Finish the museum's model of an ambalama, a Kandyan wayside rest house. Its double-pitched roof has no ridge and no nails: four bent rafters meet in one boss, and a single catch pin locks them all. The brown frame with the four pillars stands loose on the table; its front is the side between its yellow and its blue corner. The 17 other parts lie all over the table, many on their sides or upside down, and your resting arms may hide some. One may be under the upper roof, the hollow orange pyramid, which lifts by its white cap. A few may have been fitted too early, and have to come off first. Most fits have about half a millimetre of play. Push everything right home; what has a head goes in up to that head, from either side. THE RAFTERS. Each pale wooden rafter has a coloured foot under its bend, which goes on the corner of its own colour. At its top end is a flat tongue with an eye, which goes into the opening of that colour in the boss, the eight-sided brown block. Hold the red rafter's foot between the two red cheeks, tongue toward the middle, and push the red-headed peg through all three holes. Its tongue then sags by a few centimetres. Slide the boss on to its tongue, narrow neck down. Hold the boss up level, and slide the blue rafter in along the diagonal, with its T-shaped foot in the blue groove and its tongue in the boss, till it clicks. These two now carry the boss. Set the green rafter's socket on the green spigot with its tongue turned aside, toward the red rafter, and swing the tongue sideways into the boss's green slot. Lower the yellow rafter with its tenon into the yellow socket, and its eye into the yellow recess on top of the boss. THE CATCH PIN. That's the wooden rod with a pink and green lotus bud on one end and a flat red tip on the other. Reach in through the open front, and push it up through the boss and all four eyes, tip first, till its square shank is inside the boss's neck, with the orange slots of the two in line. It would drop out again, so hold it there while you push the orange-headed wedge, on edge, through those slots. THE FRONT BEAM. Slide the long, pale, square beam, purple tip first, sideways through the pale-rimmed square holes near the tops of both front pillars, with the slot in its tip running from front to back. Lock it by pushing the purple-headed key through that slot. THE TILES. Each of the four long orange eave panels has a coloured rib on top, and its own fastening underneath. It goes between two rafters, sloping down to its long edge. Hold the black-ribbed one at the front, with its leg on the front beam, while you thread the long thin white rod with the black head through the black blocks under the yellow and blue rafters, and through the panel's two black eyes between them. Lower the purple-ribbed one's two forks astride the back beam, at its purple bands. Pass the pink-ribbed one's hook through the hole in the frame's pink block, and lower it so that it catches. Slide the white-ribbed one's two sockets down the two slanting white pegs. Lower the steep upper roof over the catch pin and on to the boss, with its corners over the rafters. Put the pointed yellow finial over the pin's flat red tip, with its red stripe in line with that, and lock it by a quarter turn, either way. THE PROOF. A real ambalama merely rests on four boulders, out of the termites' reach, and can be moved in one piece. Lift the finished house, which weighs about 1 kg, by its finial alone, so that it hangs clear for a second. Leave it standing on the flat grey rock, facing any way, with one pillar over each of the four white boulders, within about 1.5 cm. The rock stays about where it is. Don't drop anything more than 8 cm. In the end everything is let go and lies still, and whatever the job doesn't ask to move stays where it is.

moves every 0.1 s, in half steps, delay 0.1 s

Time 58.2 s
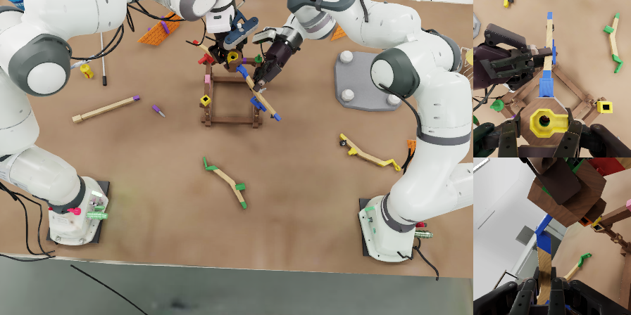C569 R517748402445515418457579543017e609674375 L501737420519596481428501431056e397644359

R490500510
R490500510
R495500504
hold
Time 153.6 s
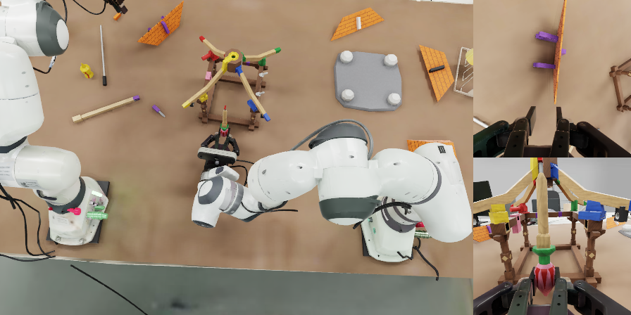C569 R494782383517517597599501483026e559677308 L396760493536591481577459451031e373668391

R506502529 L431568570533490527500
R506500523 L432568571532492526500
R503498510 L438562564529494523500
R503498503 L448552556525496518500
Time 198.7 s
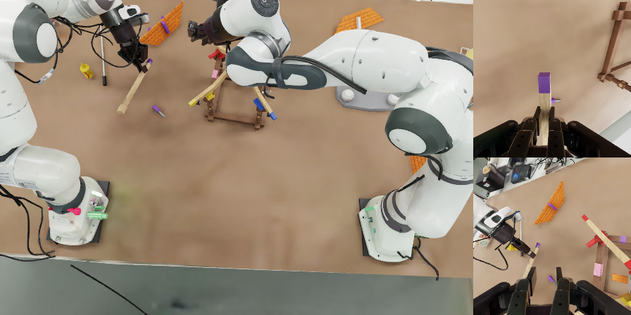C569 R473718427451579536586551505032e595645332 L420773437537578449585450486013e378650375

L542480535476458483490
L543480537476458483490
L546482537475456482490
L543484537476456483490
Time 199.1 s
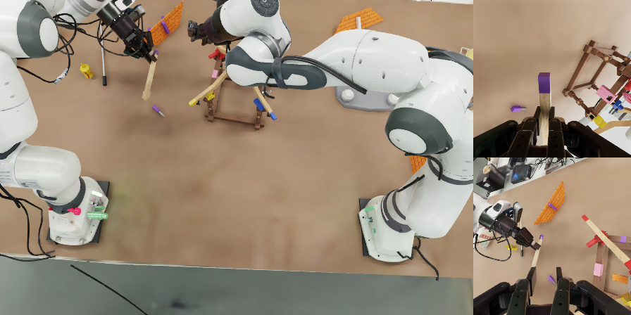C569 R473718427451579536586551505032e595645332 L429769443559564451579441518013e375655380

L542482535476458483490
L545482536476456483490
L543484537476456483490
L542486535477456485490
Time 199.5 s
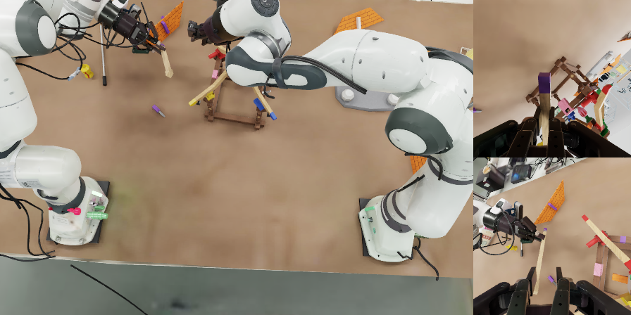C569 R473718427451579536586551505032e595645332 L439764452583545467556440557013e372657383

L538486534479462487490
L533488527483468488490
L521490519488478492490
L513494513492484496490
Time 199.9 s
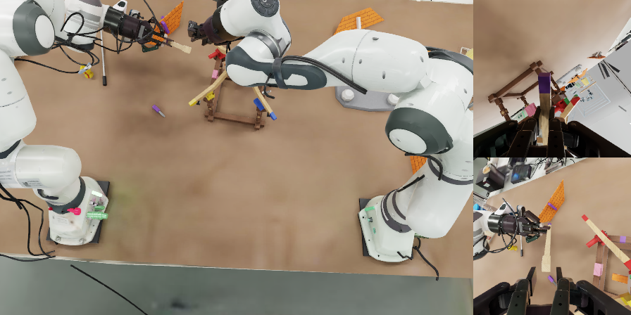C569 R473718427451579536586551505032e595645332 L446762459593533483534445576013e372657383

L507496505496492498490
hold
hold
hold
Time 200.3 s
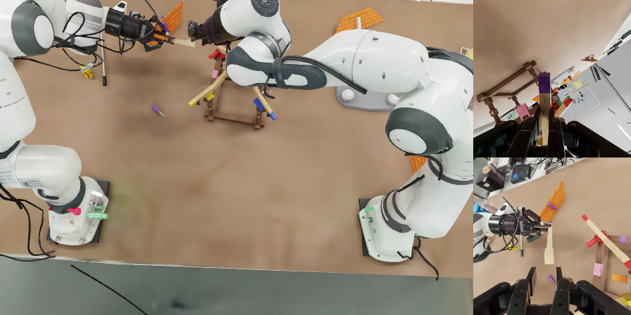C569 R473718427451579536586551505032e595645332 L448761460594531488528447580013e372657382

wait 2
R490516510
R482532520
R482528520
R483520517
R486514511
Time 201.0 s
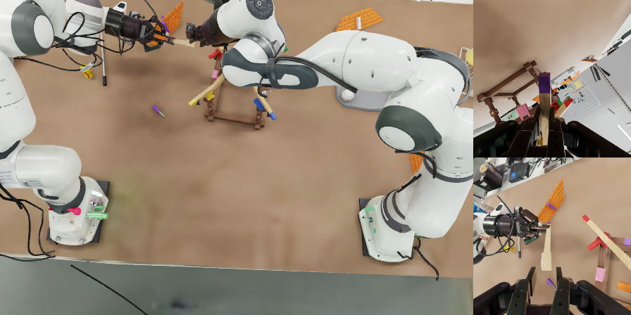C569 R471724430451580536586550505032e592648335 L448761460594531488528447580013e372657382

R485520513
R485522513
R486512509
R489510509
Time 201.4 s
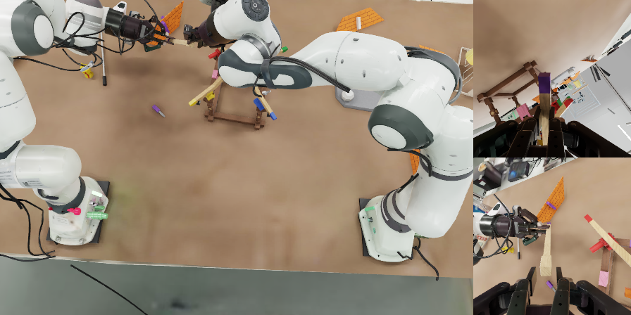C569 R469727432451580536586550505032e590651337 L448761460594531488527447580013e372657382

R489512509
R491510508
R491506505
R491508505
